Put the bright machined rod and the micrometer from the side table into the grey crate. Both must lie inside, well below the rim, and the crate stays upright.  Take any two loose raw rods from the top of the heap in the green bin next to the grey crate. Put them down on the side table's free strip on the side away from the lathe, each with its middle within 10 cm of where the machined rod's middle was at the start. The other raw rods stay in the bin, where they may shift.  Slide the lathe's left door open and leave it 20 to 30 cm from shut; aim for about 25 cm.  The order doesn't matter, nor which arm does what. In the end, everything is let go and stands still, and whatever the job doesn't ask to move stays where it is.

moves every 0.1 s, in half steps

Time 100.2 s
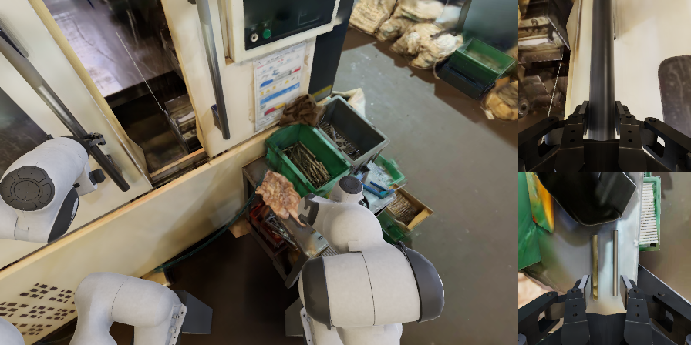C558 R577765357506600506556501417034e545624271 L384647368470558576407502463027e394658211

L458498469499492503490
L455498468500492504490
L454498467500492504490
L452498466500492504490
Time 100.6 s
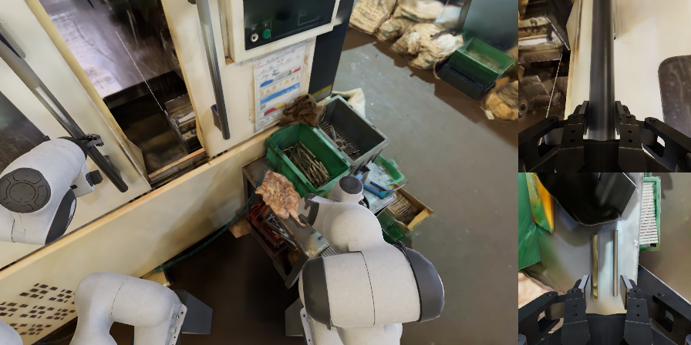C558 R577765357506600506556501417034e545624271 L383647367470558576407502463027e394659211

L454498467499492503490
L458498469499492503490
L462498471499492503490
L464498475499492503490
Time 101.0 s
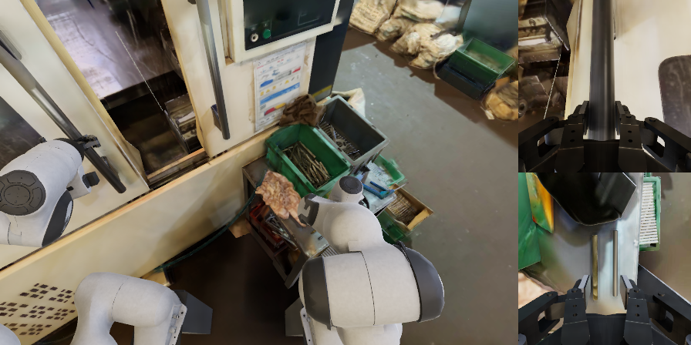C558 R577765357506600506556501417034e545624271 L382647366470558576407502463027e393660210

L467498476499492503490
L467498476499492503490
L467498476499492503490
L467498476499492503490
L483500487499496503490
L501500497500500500490
L501500497500500500540
L501500497500500500540
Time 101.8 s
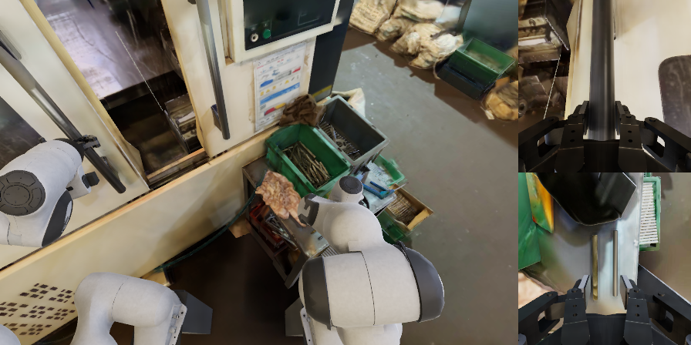C558 R577765357506600506556501417034e545624271 L382647366470558576407502463032e393660210

L501500497500500500540
L501500497500500500531
L501500497500500500519
L501500497500500500507
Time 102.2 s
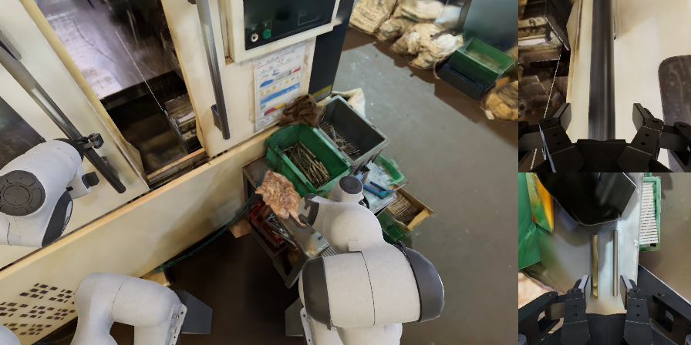C558 R577765357506600506556501417034e545624271 L382647366470558576407502463068e393661210

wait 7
L506492490
L510484478
L522464454
L530446433
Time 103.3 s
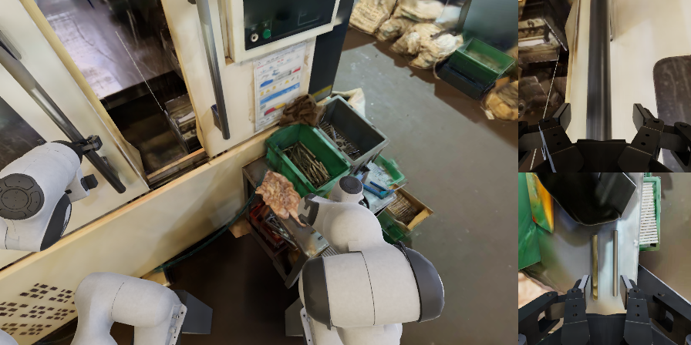C558 R577765357506600506556501417034e545624271 L382645363469558575408500462068e393663208

L538434419
L543430416
L540442430499504494500
L537454445499504494500
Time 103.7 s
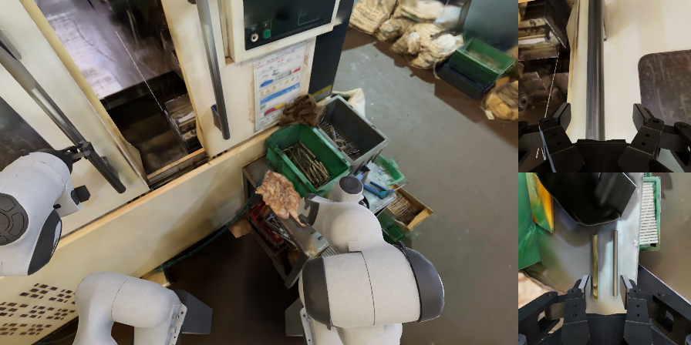C558 R577765357506600506556501417034e545624271 L385635351467556576408500461068e393669205

L529474471499506494500
L526486489497506495500
L523496500496506493500
L522498506496506493500
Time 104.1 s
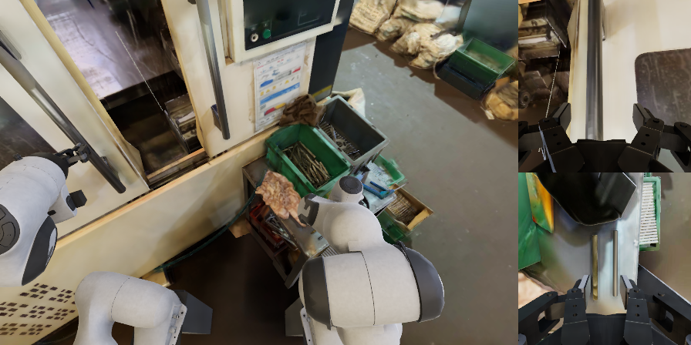C558 R577765357506600506556501417034e545624271 L386633348467556576408500461068e393671204

L521498504496504493500
L521496504496504493500
L516496504497504495500
L510494506
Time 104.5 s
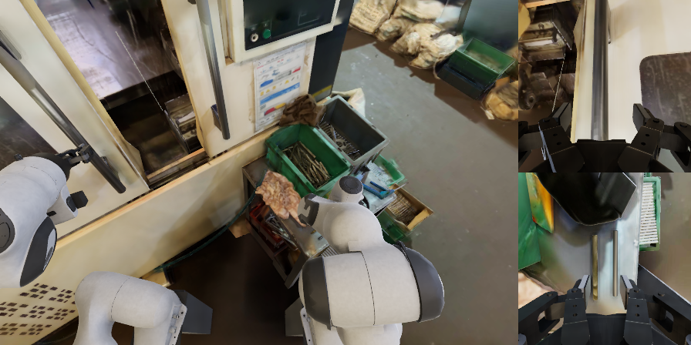C558 R577765357506600506556501417034e545624271 L388633347471557576407502463068e393671204

L504496507
L501498509
L500500507
L499500505
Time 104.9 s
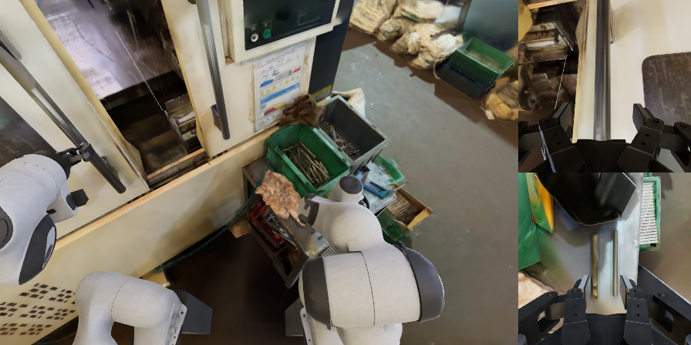C558 R577765357506600506556501417034e545624271 L389633348471558576407502463068e393670205

hold
hold
hold
hold
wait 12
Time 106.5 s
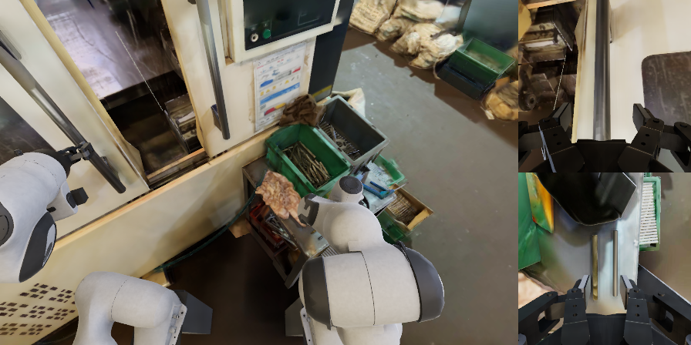C558 R577765357506600506556501417034e545624271 L389633348471558576407502463068e393669205

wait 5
L503504501
L503504501
L503504501
hold
hold
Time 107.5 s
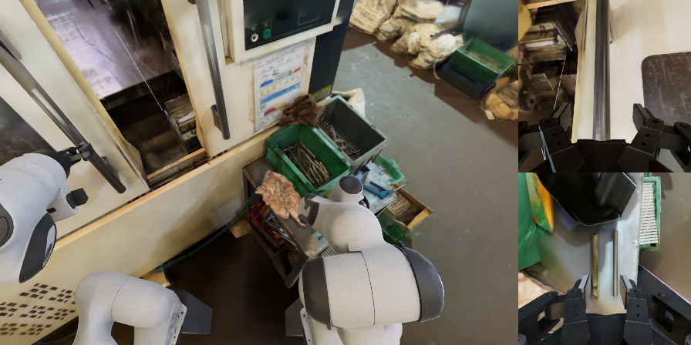C558 R577765357506600506556501417034e545624271 L389633348471558576407502463068e393669205

done
